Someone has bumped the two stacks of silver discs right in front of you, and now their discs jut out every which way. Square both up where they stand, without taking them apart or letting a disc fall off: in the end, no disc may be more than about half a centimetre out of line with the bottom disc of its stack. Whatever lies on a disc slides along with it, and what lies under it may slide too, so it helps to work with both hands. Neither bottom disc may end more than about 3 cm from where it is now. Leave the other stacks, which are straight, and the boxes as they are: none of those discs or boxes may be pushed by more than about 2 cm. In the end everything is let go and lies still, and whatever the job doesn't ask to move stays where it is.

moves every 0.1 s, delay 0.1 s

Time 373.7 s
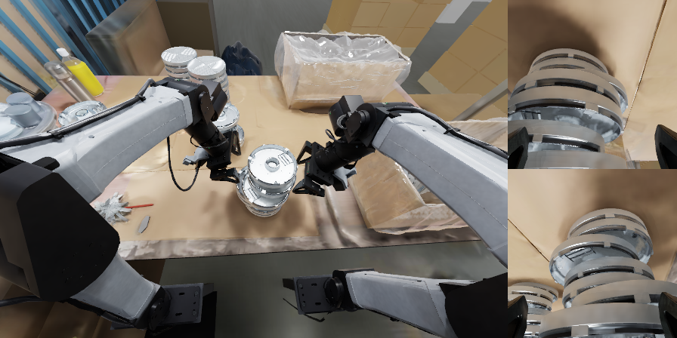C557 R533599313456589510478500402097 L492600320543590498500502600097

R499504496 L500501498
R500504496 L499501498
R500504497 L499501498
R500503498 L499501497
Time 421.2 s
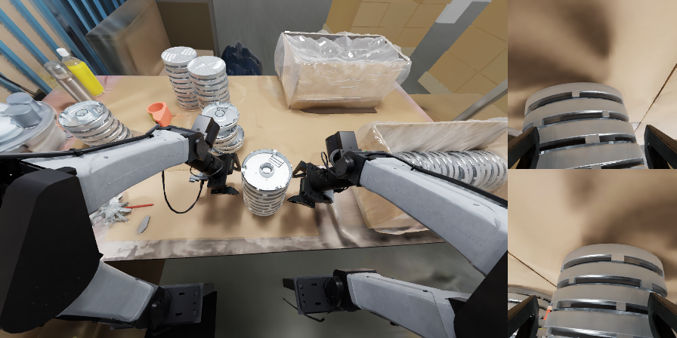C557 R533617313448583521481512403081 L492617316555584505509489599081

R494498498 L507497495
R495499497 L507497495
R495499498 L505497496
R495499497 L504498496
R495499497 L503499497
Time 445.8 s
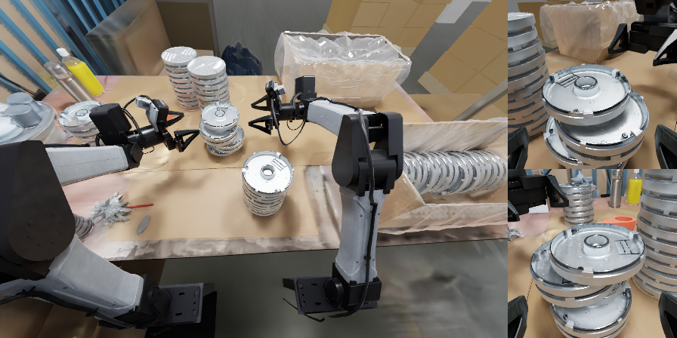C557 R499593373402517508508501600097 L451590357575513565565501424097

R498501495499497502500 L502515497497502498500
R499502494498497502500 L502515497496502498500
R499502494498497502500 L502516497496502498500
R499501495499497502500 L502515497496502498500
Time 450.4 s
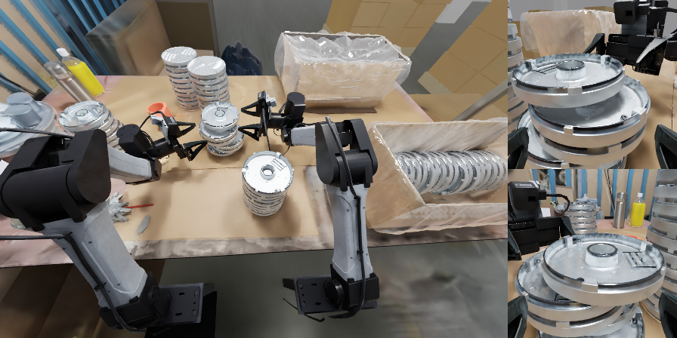C557 R490599372400500505505498600097 L456603359583500555555498417098

R500508499 L503494504
R500507499 L503494504
R499507499 L502493504
R499507499 L502493503
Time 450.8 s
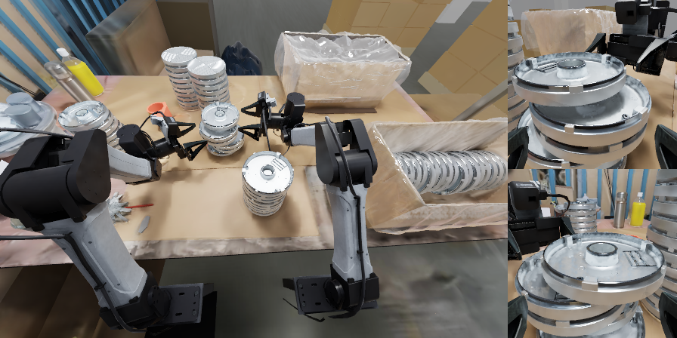C557 R490599372400500505505498600097 L456603359583500556556497417098

R500507499 L503493503
R500506499 L502493503
R499506499 L502493503
R499506499 L503493503
R500506499 L503493503
R500506499 L503493503
R499506499 L503493503
R496507499497501499500 L507493505502498500500
R493508500497501499500 L511494507502497500500
R492507500 L512494507502497500500
R490505499500501499500 L510495506503497500500
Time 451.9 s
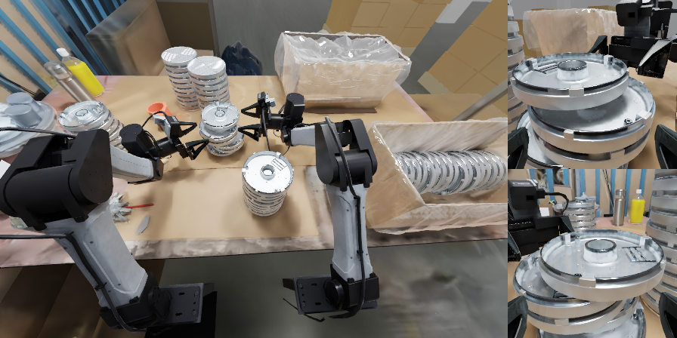C557 R489600373400501506506501600097 L458603360582500557557497418098

R489505499 L508495505503498500500
R489503498 L508497505
R491502496501499499500 L507499502
R494502495501497500500 L505499499500501500500
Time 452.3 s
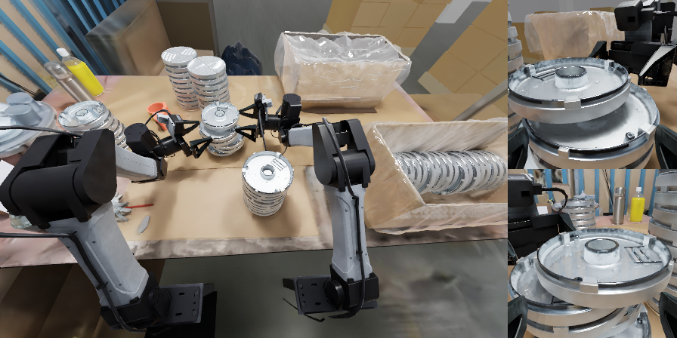C557 R487601372400502506506502600097 L460602361581499559559499419098

R491500489502494500500 L509499496500504500500
R487499484502492501500 L514499492501507500500
R485500480502490501500 L516499492501507500500
R485500478501488501500 L517499491500508500500
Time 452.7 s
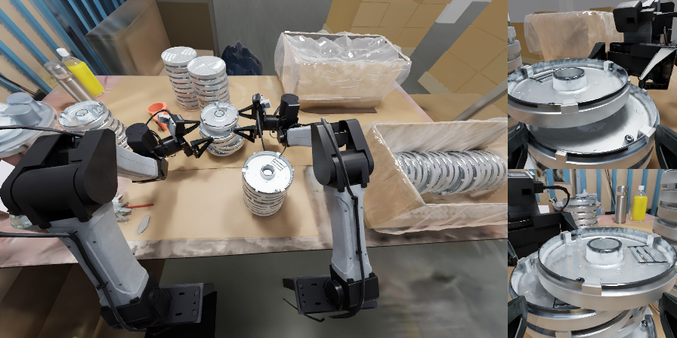C557 R485601371400502504504501600097 L460602361581499559558499419098

R487502480500489500494 L515500491500508500495
R488502481500490500494 L513499490500508500495
R488501480500489500489 L512499490500508500491
R487501479500489501492 L511499489500509500493
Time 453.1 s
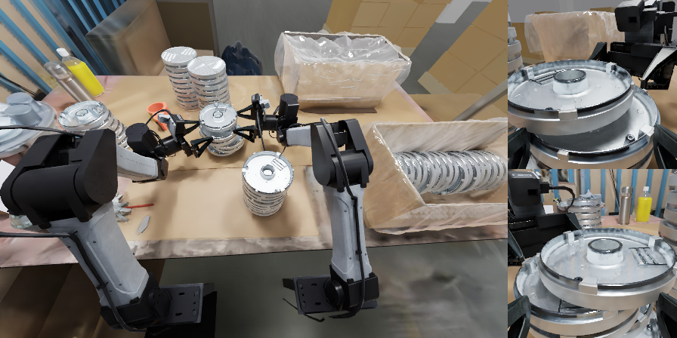C557 R486601371400502503503501600089 L460602362581499559559499419092

R487501478500489501489 L511499489500509500490
R486502477500489501492 L511499489501509500493
R486503477499488500489 L511499489501509500490
R486503476499488500492 L511499489500509500493
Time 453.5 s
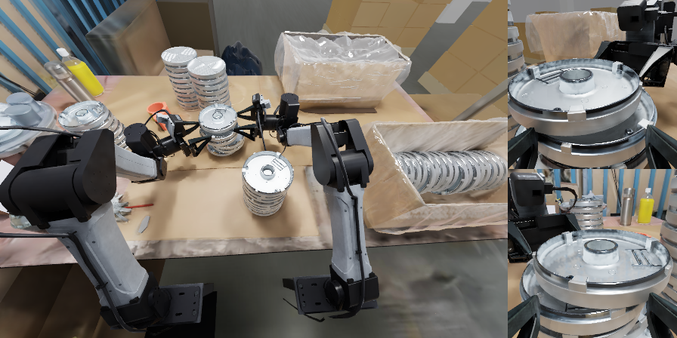C557 R486601370400502501501500600075 L459602361581499559559499419080

R487502477499488500489 L511500489500509500490
R487501478500489501492 L511500489501509500493
R488501479500490501481 L510499489501509500481
R490501481500490501484 L508499489501509500484
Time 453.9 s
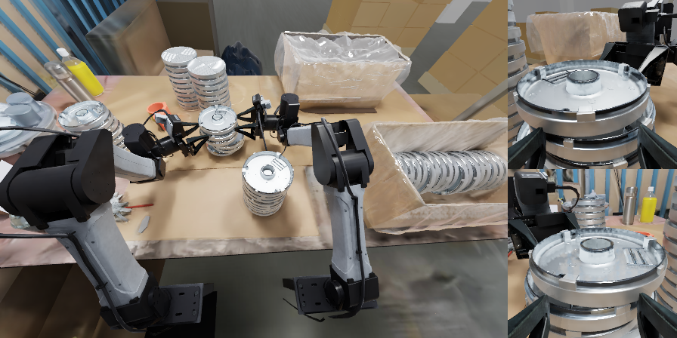C557 R486600370400502500500499600057 L458602361581499559559499419063

R493503484498492500493 L506500491500507500492
R496503489499494500500 L504500494501505500500
R499503494499497500528 L499500496501502500523
R502502498499499500528 L495500499501500500523
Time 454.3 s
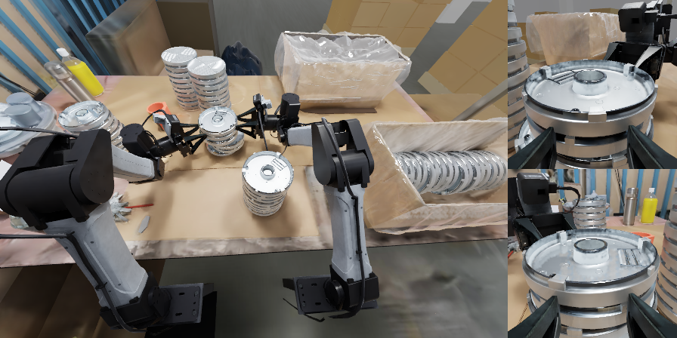C557 R486600370400502499499500600064 L457602361582499558558499418066

R496502498499500500534 L500501502500499500532
R490502498500501500521 L507501505500498500521
R488502496500500500510 L509501504500499500510
R486502493500498500500 L510501502
